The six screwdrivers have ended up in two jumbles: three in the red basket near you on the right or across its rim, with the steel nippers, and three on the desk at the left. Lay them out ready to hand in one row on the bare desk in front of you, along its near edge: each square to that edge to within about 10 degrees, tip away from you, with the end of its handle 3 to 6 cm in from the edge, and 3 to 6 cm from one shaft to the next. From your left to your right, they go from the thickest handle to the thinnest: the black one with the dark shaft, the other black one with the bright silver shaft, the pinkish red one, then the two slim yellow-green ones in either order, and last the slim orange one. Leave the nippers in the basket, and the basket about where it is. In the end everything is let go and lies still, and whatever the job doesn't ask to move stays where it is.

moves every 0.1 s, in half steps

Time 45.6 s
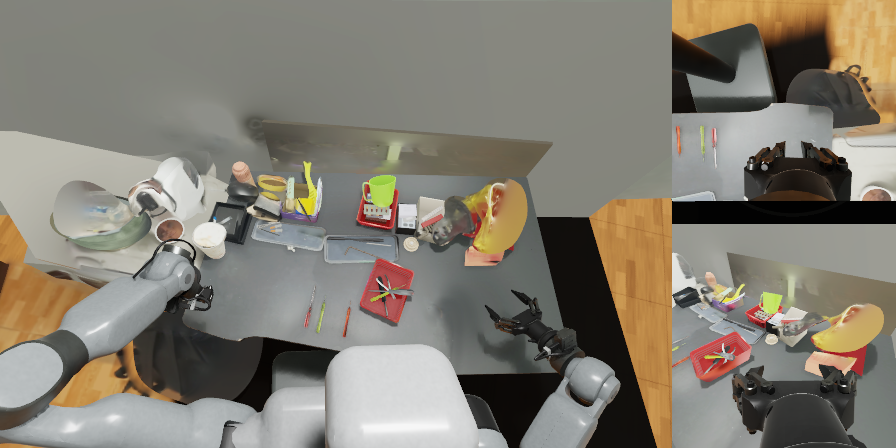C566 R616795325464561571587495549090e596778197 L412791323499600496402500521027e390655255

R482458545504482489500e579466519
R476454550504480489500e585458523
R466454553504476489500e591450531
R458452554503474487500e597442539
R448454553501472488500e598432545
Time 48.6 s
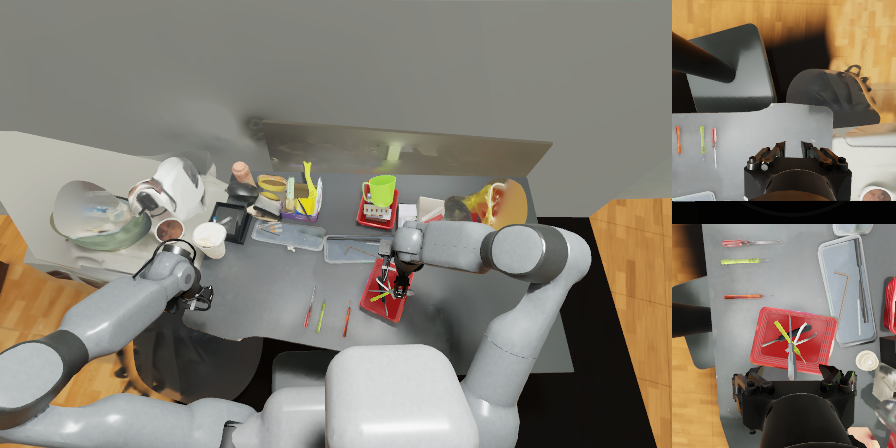C566 R553813338509599493517506598090e585659308 L412791323499600496402500521027e390655254

R520524495500494478500e408494521
R517518498501494479500e419496516
R515514499503496483500e431498510
R513510500503498487500e445500507
R511508499502498490500e462500503
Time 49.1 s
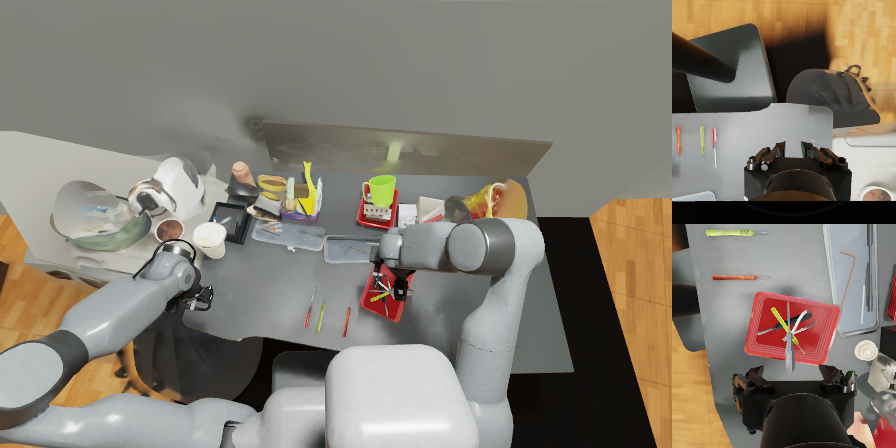C566 R557816338523597495515502599090e568658311 L412791323499600496402500521027e390655254

R507504501501498493500e477502503
R502502499e489502501
hold
hold
hold
hold
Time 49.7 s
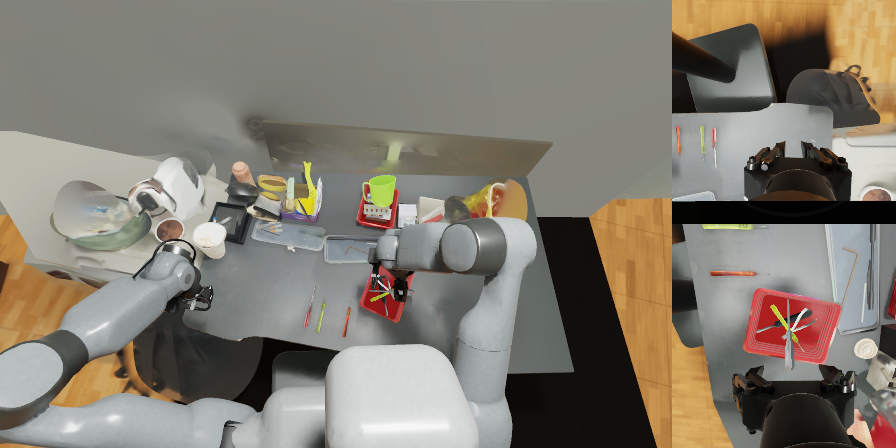C566 R557817338526597495515501599090e566658312 L412791323499600496402500521027e390655254

R498504501500500500460
R496508502500500500460
R496514500500500500460
R494518501500500500480e511518513
R495522498500500500491e512524516
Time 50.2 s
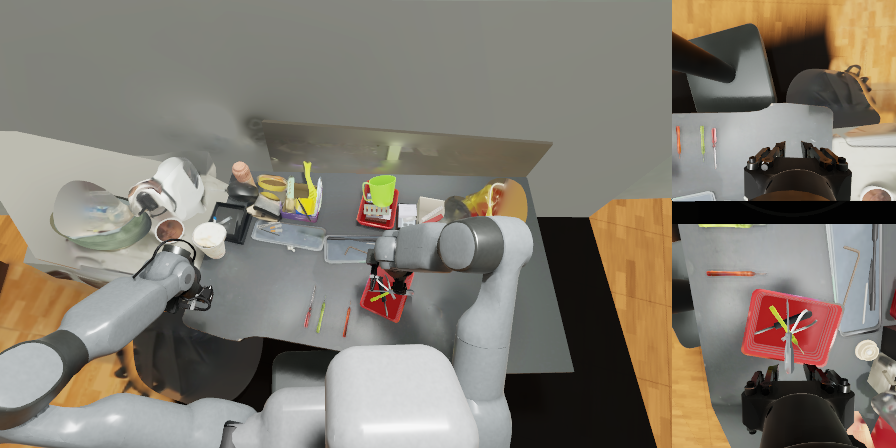C566 R557819338526596495515501599042e566661314 L412791323499600496402500521027e390655254

R493526499
R496530497
R497532499
R496530497
R499528498
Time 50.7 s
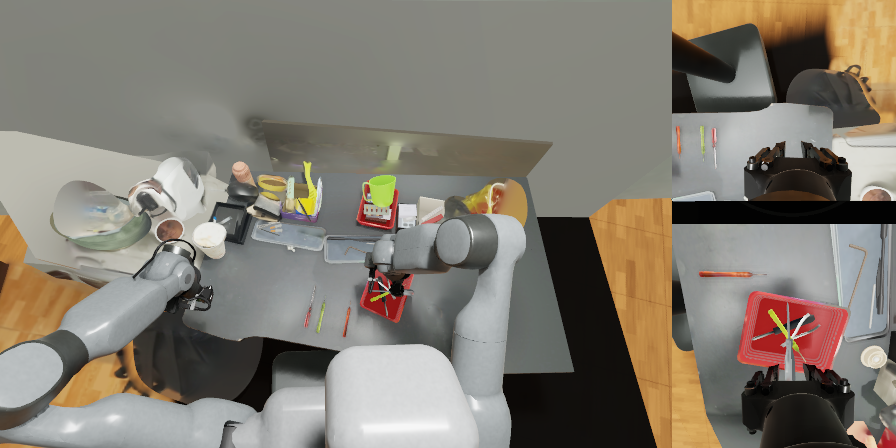C566 R556826338526596495515501599041e566667317 L412791323499600496402500521027e390655254

R501528497
R505528497
R505524497e511524513
R505518497e512520510
R502514499
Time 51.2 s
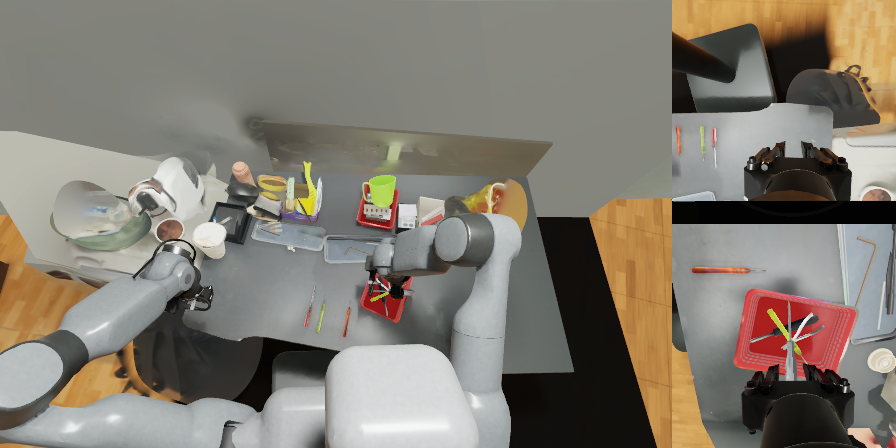C566 R557832338526596495515501599041e567672320 L412791323499600496402500521027e390655254

R502512499
R503512501
R503510501
R504510500
R504510500
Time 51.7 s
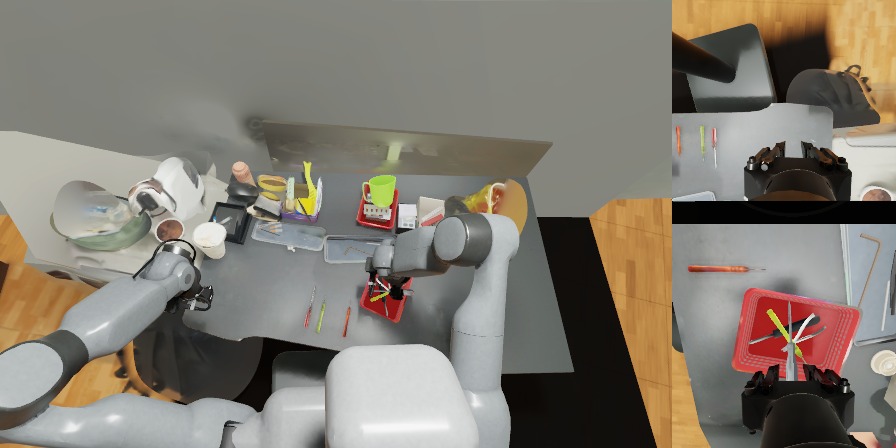C566 R557834338526596495515501599041e567674321 L412791323499600496402500521027e390655254

R503506501
hold
hold
hold
hold
R502500499500500500460
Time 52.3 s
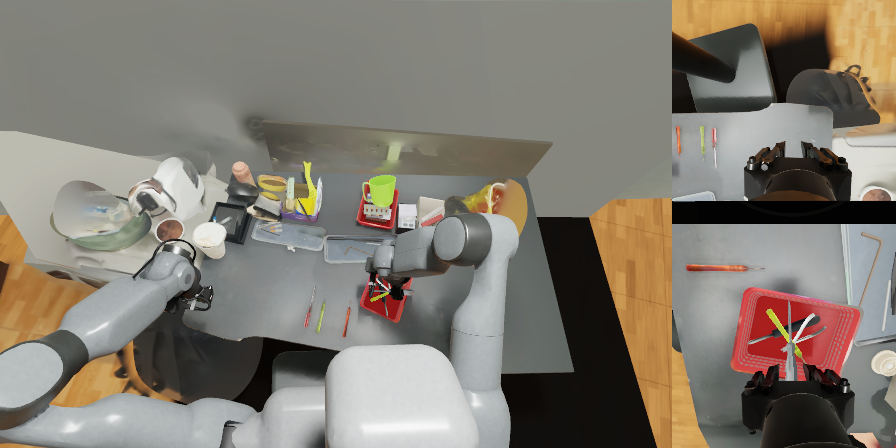C566 R557835338526596495515501599035e567675321 L412791323499600496402500521027e390655254

R502500499500500500460
R502500499500500500472
R500500500500500500481
R500500500500500500481
R500500500500500500481
R500486500
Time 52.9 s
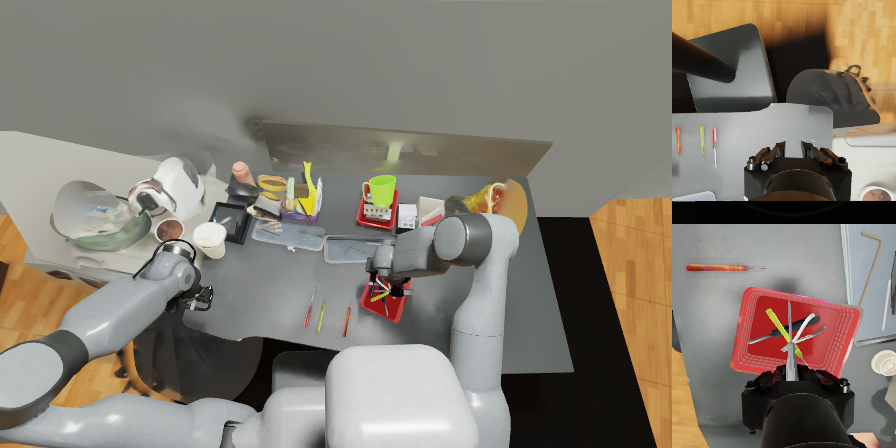C566 R557835337526597495515501599020e567674321 L412791323499600496402500521027e390655254

R500472500
R501458502
R500452504
R486452503504504516490
R472454503507508532490
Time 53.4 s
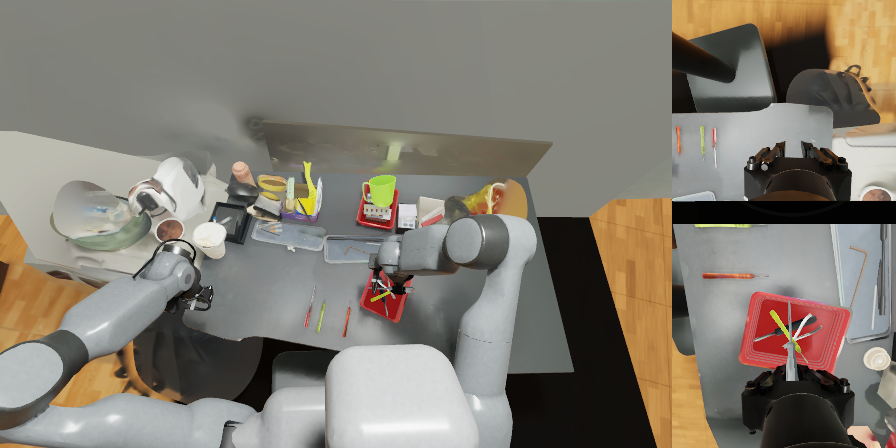C566 R555826337518598496516501599020e572666316 L412791323499600496402500521027e390655254

R473454500506520530490
R475454499507532523490
R479470502506568513490
R491486500503598505490e514494493
R494496501499560503490e495496498
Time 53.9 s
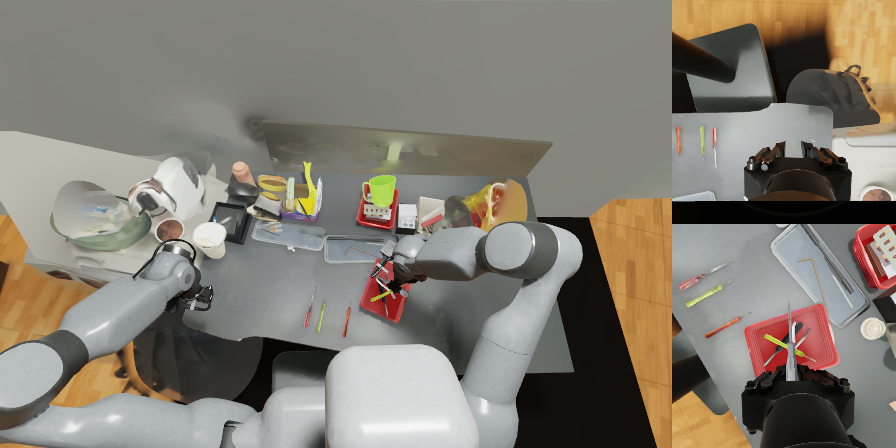C566 R550819336503600496562502578020e585662310 L412791323499600496402500521027e390655254

R502498504499516498490
R500498504
hold
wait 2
R487504504504500503490e499504503
R447520511507498510490e495522518
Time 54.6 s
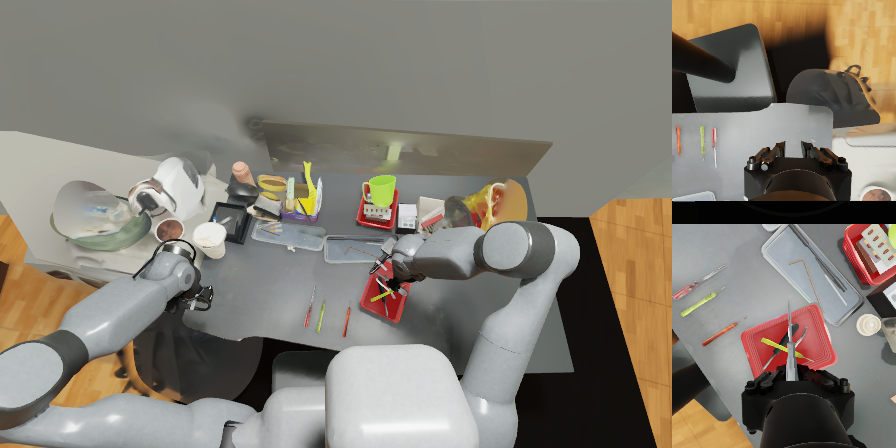C566 R548820338501600498565500576020e584664312 L412791323499600496402500521027e390655254

R394540510509498518490e491550536
R344554510512502528490e485578550
R303558504511508537490e481602556
R281556490509516540490e477626558
R271548479506528544490e475646553
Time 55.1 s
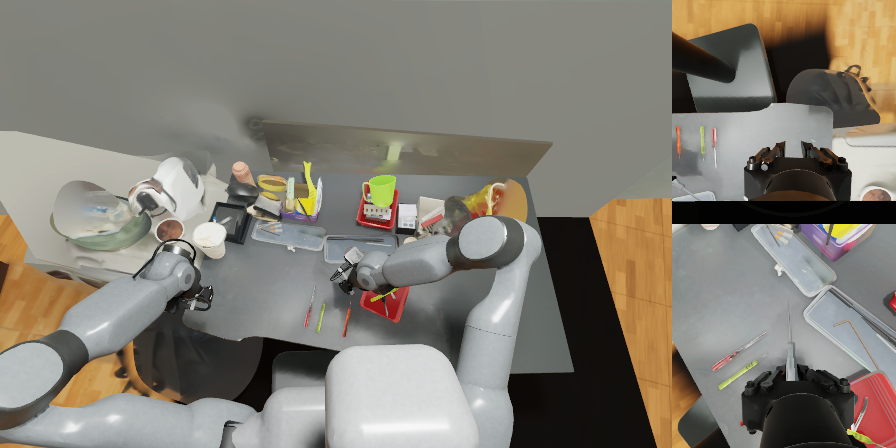C566 R504831342474596513571510569020e580685322 L412791323499600496402500521027e390655254

R282536470500540545490e476658541
R306530460492552542490e476668528
R342526455484560535490e477670512
R380528448475564526490e478664495
R414528444470566520490e480650483
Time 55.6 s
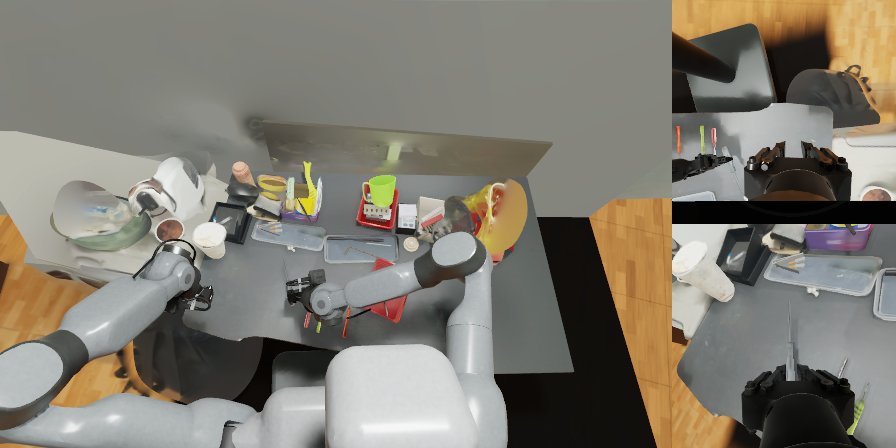C566 R466837337457587524589535530020e575721327 L412791323499600496402500521027e390655254

R443532439465560515490e484632472
R465532439467550510490e489610470
R482528451473538504490e491582473
R487516464481522503490e493550481
R492506484492510502490e496522491
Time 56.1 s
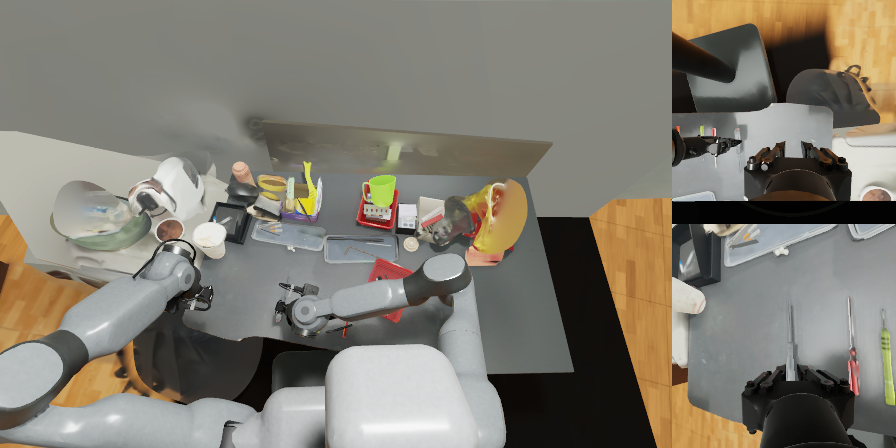C566 R458843326461590520589542484020e572744321 L412791323499600496402500521027e390655254

R496500497
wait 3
R499504498
R499508498
R500510500e509536482
R500510500e512542479
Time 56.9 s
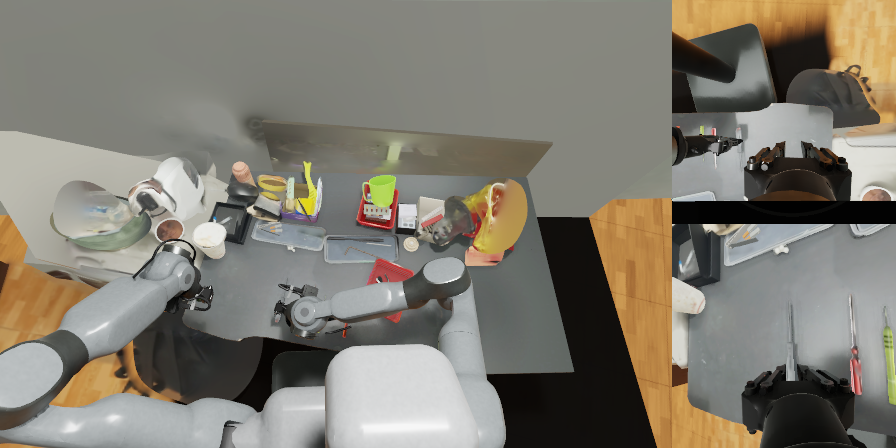C566 R457844326461590520589543483020e572748320 L412791323499600496402500521027e390655254

R501512497
R503512501
R502508504
R502508504e506524486
R501510502e505526484
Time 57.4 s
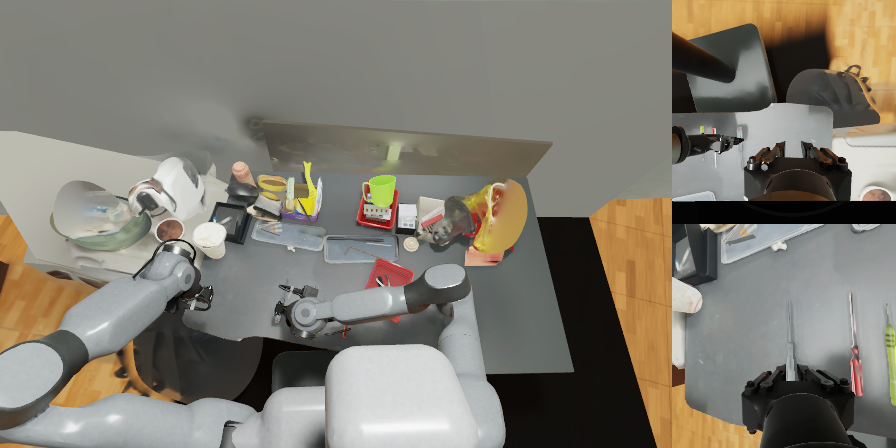C566 R457846325460590520589543483020e573753317 L412791323499600496402500521027e390655254

R502512499
R500500500
R500500500
hold
hold
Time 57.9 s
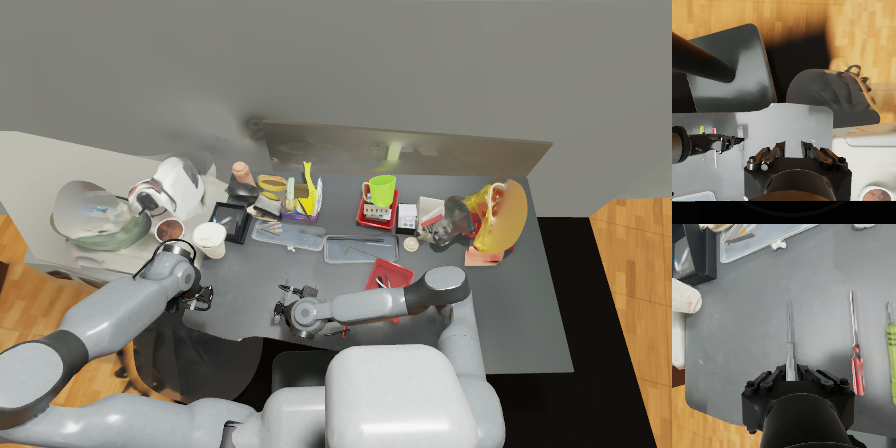C566 R457846325460590520589543482020e573754316 L412791323499600496402500521027e390655254

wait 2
R500500500500500500514
R500500500500500500511
R501500502500500500509
R506504499
R506506499
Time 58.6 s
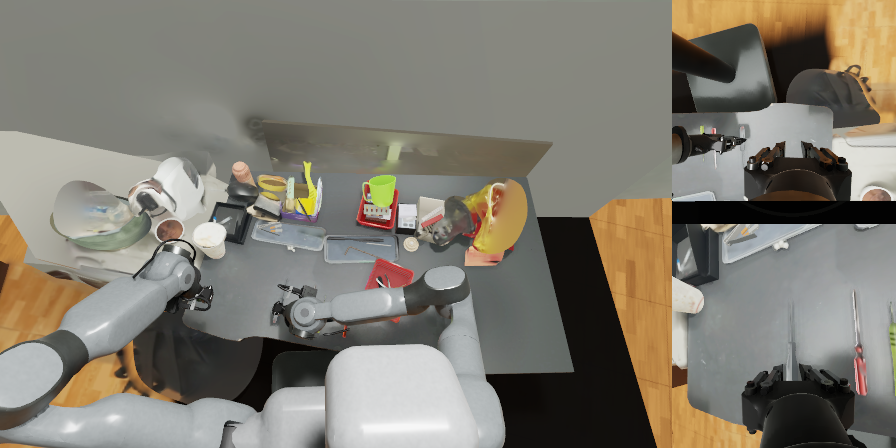C566 R456845325460589520588544482028e574754317 L412791323499600496402500521027e390655254

R506506499
R506504499
R511490495
R516476492
R536456496507484496500
R555442502513470496500
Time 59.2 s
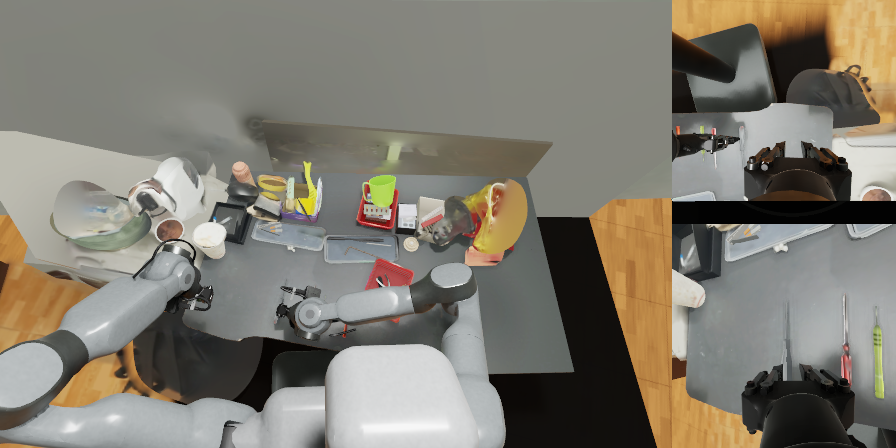C566 R461840323461590519590542490029e578750318 L412791323499600496402500521027e390655254

R570438515516466492500
R571440518518466491500
R571438521519466493500e571432503
R574438519518466491500
R577438520518468491500
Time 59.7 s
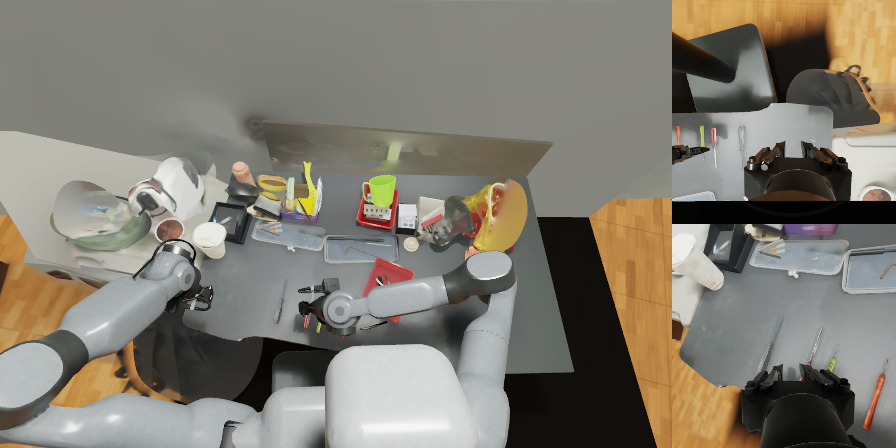C566 R480827325462591518591533525029e595733319 L412791323499600496402500521027e390655254

R577436520516468492500
R580438521516466492500
R580436523519466493500
R551460517529440486500
R519482511540414478500
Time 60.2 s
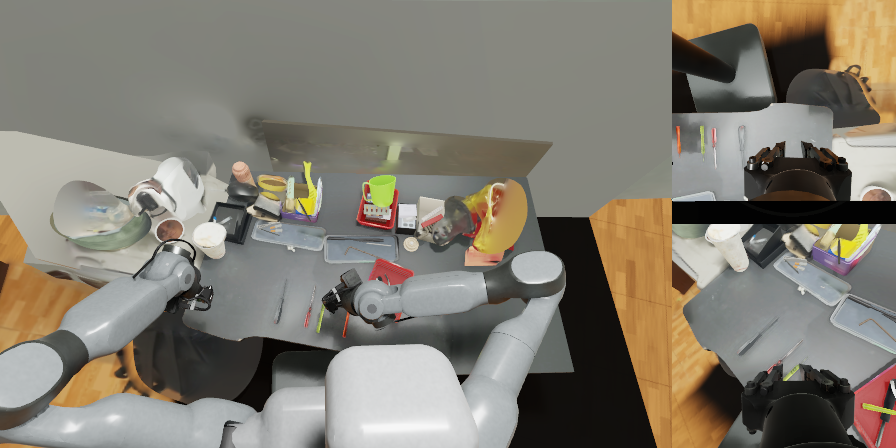C566 R496816328464591519577518561029e611717314 L412791323499600496402500521027e390655254

R503494505543404474500
R497494499542402472500
R498496501525444483500e466428517
R497496499507486496500e477452512
R499496498
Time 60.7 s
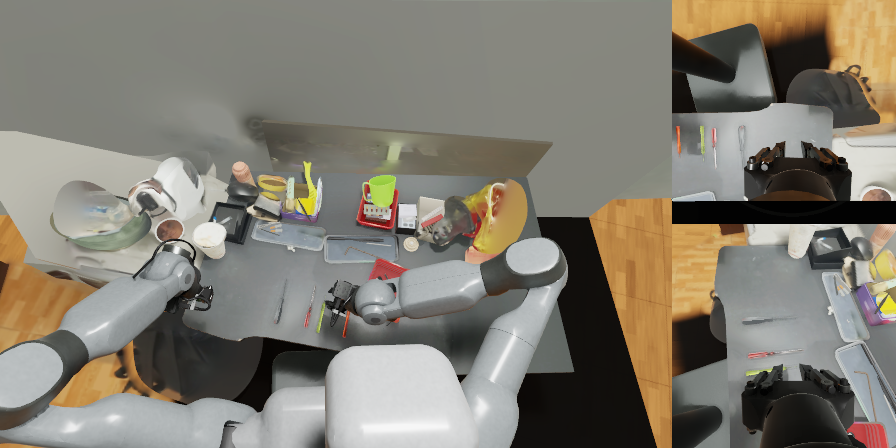C566 R498816329467591523530488595029e606704317 L412791323499600496402500521027e390655254

R496496496
R494496496
R495496498
R497496499
R497498499
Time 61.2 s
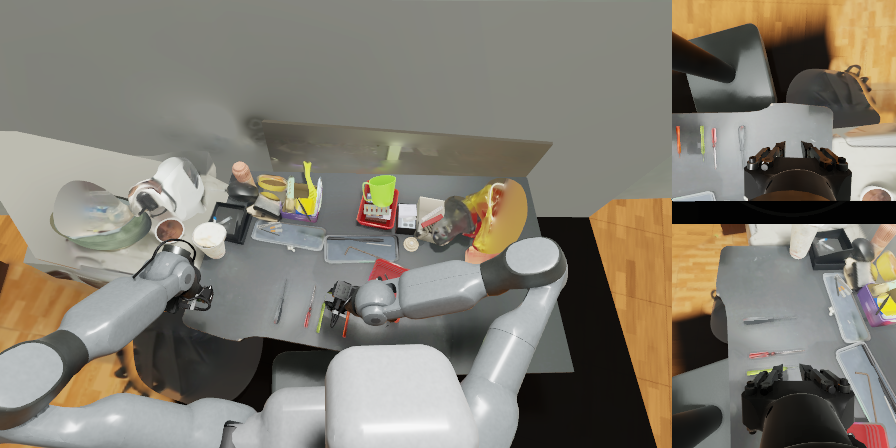C566 R497816329466591523529487595029e605703317 L412791323499600496402500521027e390655254

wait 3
R499502498499496498500e496494502
R498512496498488496500e486486507
R501528497501480493500e470472512
R509542496501470488500e455458518
R526552494499462480500e443446519
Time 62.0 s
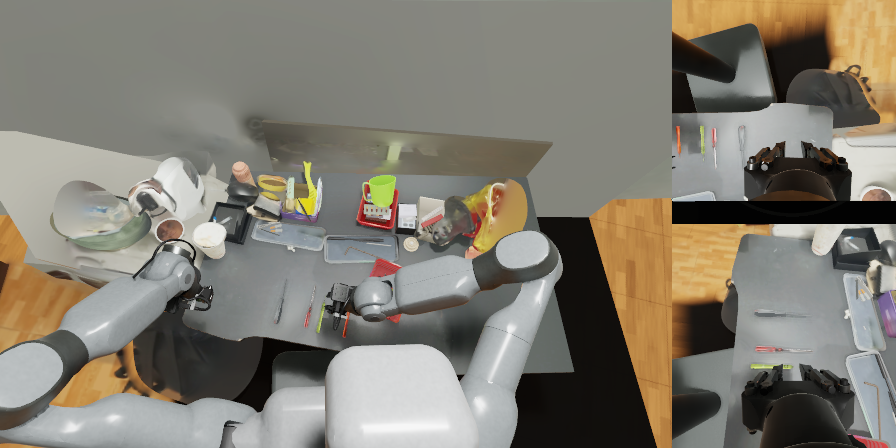C566 R498822326467593516511487599029e599697319 L412791323499600496402500521027e390655254

R552556501500458473500e435438517
R577556511499454467500e428432513
R606550521498456461500e428430507
R625536536499460458500e428432500
R635522543499464458500e433438495
